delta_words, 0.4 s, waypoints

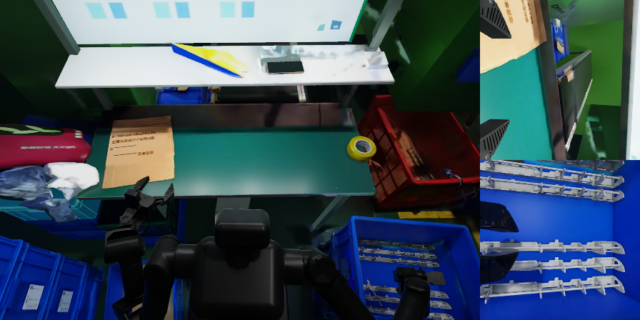R 744 1327 109, 29 96 -2, -8 1 -100, 30. L -339 1024 507, 27 29 92, 96 2 -29, 108. Camera 1182, 0 86 51, 100 0 0

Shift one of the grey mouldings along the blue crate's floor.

R right 13 down 28 near 16 cw 1 tipleft 1 close 5
